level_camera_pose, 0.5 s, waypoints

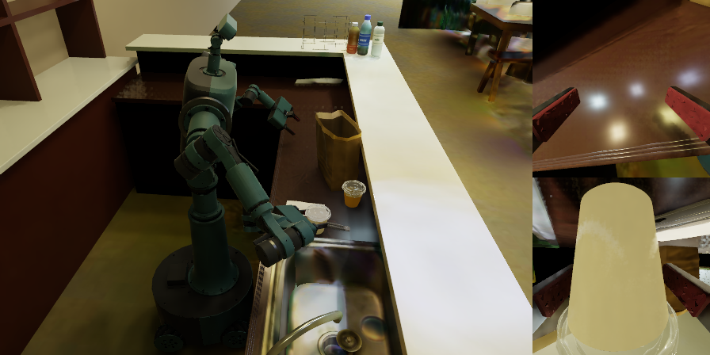R 180 882 1030, 82 29 50, -52 0 85, 79. L 144 848 1692, 73 69 1, -31 33 -89, 86. Base. Camera 1112, 0 56 83, 100 0 0
R545720507582529550448500585079 L536712673573569501469533411086 B500500500

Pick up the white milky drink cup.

R545721507582529550448500585069
